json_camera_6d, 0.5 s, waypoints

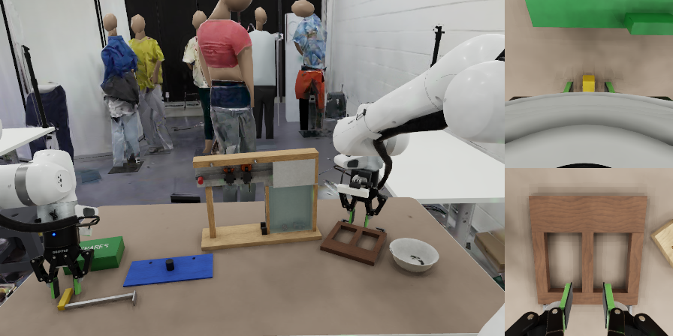R 318 157 981, -2 96 26, -84 -16 52, 40. L -459 303 814, 11 99 0, 98 -11 16, 47. Camera 581, -4 -93 -37
{"right": {"position": [0.318, 0.157, 0.981], "rotation": [-0.546, 0.207, -0.812, -0.838, -0.163, 0.521], "gripper": 0.040}, "left": {"position": [-0.459, 0.303, 0.814], "rotation": [-0.163, 0.022, 0.986, 0.981, -0.108, 0.164], "gripper": 0.047}}

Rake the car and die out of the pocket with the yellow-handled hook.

{"right": {"position": [0.314, 0.149, 0.959], "rotation": [-0.661, 0.208, -0.721, -0.750, -0.196, 0.632], "gripper": 0.040}, "left": {"position": [-0.459, 0.303, 0.814], "rotation": [-0.160, 0.016, 0.987, 0.980, -0.114, 0.161], "gripper": 0.002}}
